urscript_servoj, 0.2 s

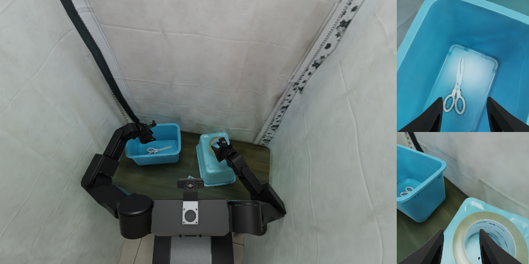R joints -15 34 25 -125 -40 -6 53, 409 -124 295, 72 54 -44, 59 -80 0, 37. L joints 45 -45 -39 81 66 -43 -68, 493 242 243, 26 -49 -83, -89 -46 0, 44. Camera -131 -21 1348, 51 -1 -86, 0 -100 1
servoj([-0.2557, 0.6003, 0.4348, -2.1808, -0.6915, -0.1092, 0.9277]) # right
rq_move(160) # right
servoj([0.7894, -0.7843, -0.6775, 1.4058, 1.1464, -0.7585, -1.1909]) # left
rq_move(142) # left

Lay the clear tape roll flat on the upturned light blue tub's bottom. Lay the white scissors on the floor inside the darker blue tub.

halt
